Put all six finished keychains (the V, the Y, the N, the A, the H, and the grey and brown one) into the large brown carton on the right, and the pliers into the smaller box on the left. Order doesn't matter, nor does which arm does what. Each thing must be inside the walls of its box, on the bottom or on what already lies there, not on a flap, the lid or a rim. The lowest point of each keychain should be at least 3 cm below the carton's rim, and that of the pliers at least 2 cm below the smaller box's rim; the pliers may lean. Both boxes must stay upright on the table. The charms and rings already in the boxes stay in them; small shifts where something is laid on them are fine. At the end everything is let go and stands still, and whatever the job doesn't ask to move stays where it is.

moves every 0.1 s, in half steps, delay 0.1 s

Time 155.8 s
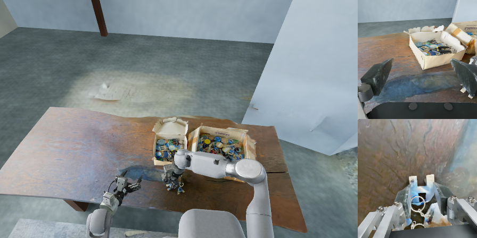C548 R492796370475596491463499593037e583685338 L446748373533526591594500466088e421760220

R503488497
R508462502
R510438509
R518424524
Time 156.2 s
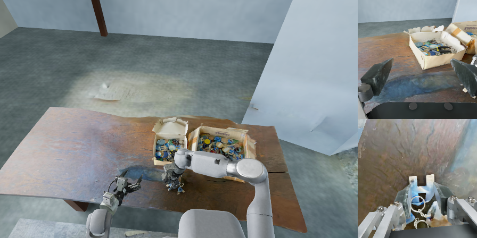C548 R492792370476596490462500593037e584683338 L446748373533526591594500466088e421760220

R529422531
R520452524
R508480515
hold
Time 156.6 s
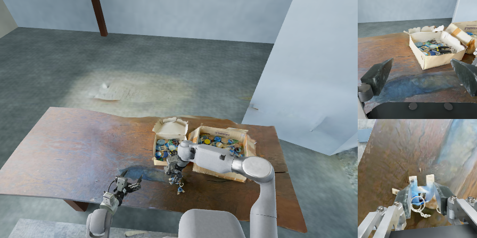C548 R496781373476597491463500593037e587676336 L446748373533526591594500466088e421760220

hold
R525478521500506500490
R549456542500510500490
R562442562502514501490
R566440563502516501490
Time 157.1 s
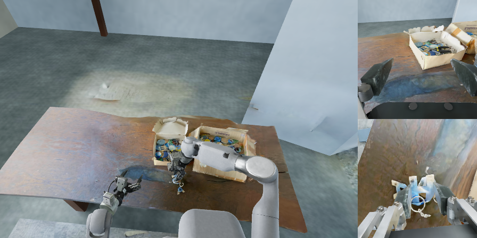C548 R503774379475596491467500595037e591673334 L446748373533526591594500466088e421760220

R559450558502514501490
R552458552502512501490
R549468547500510500490
R553470550500510500490
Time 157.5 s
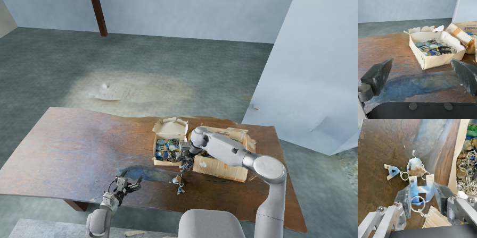C548 R513766388474596493474500597037e595670332 L446748373533526591594500466088e421760220

R556478553502510501490
R556482553502512501490
R557488551502512501490
R557494551502510501490
